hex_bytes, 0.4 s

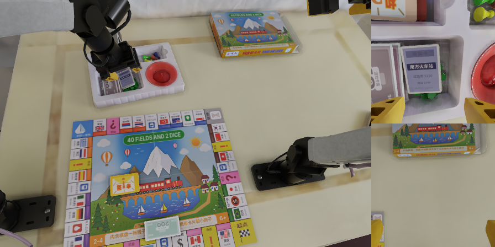R 344 257 417, -6 89 46, 99 -2 15, 94. L -130 487 403, 20 96 20, 92 -25 29, 53. Camera 558, 9 89 45, 100 -10 0

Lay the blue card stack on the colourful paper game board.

80080080080080080000083E7DC8178068107C16F7
